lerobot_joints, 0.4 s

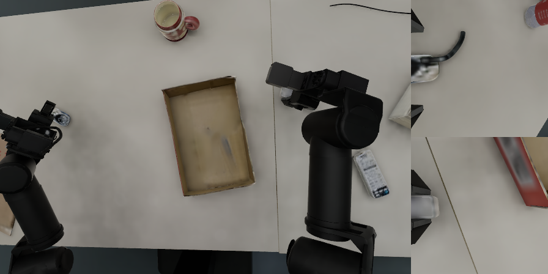R joints -42 -27 18 -53 42 14 83, 547 -355 45, 8 23 -97, 95 -31 0, 30. L joints -16 14 10 -93 63 43 76, 499 424 71, 34 51 -79, 84 -55 0, 84. Camera 447 -197 739, -3 13 -99, -2 -99 -13
{"right_j1.pos": -41.9, "right_j2.pos": -27.0, "right_j3.pos": 18.4, "right_j4.pos": -52.8, "right_j5.pos": 41.5, "right_j6.pos": 13.7, "right_j7.pos": 82.8, "right_grip.pos": 28, "left_j1.pos": -16.0, "left_j2.pos": 13.9, "left_j3.pos": 9.6, "left_j4.pos": -92.8, "left_j5.pos": 63.4, "left_j6.pos": 43.1, "left_j7.pos": 75.7, "left_grip.pos": 79}

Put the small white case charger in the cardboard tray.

{"right_j1.pos": -41.1, "right_j2.pos": -28.3, "right_j3.pos": 17.7, "right_j4.pos": -58.7, "right_j5.pos": 42.0, "right_j6.pos": 16.8, "right_j7.pos": 86.7, "right_grip.pos": 0, "left_j1.pos": -16.0, "left_j2.pos": 13.9, "left_j3.pos": 9.6, "left_j4.pos": -92.8, "left_j5.pos": 63.4, "left_j6.pos": 43.1, "left_j7.pos": 75.7, "left_grip.pos": 80}
